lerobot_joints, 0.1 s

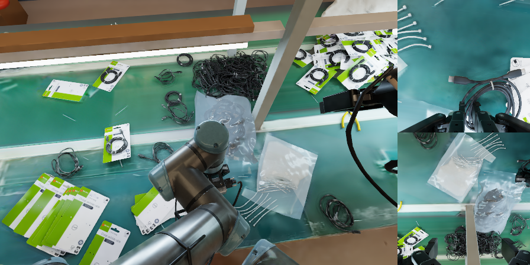R joints 45 -126 110 -95 -70 -40, 376 -317 411, 47 2 -88, 0 100 3, 87. L joints 34 -79 122 -133 -90 -63, 373 -56 46, 0 0 -100, -13 99 0, 14. Camera 150 1 754, 51 -6 -86, -12 -99 0
{"right_j1.pos": 45.4, "right_j2.pos": -126.0, "right_j3.pos": 110.4, "right_j4.pos": -94.6, "right_j5.pos": -70.0, "right_j6.pos": -40.3, "right_grip.pos": 100, "left_j1.pos": 34.0, "left_j2.pos": -78.8, "left_j3.pos": 121.5, "left_j4.pos": -132.8, "left_j5.pos": -90.2, "left_j6.pos": -63.5, "left_grip.pos": 16}

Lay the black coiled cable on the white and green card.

{"right_j1.pos": 45.4, "right_j2.pos": -126.0, "right_j3.pos": 110.4, "right_j4.pos": -94.6, "right_j5.pos": -70.0, "right_j6.pos": -40.3, "right_grip.pos": 100, "left_j1.pos": 41.1, "left_j2.pos": -91.4, "left_j3.pos": 131.6, "left_j4.pos": -130.3, "left_j5.pos": -90.2, "left_j6.pos": -70.0, "left_grip.pos": 0}
